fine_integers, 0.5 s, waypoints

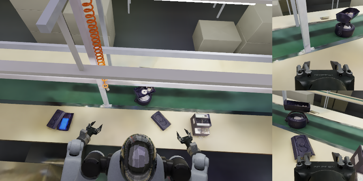R 312 -347 171, 83 21 -52, 33 -93 16, 63. L 330 314 178, 78 -25 -58, -33 -94 -3, 62. Camera -87 14 1412, 52 1 -86, 5 -100 2
31228,-34732,17113,-26489,-5805,-15323,6258,32987,31432,17803,26394,-4707,13744,6236

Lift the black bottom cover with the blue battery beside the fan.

31538,-33948,13622,-24269,-13522,-17601,2986,41699,19272,21125,25438,-8790,13462,2180
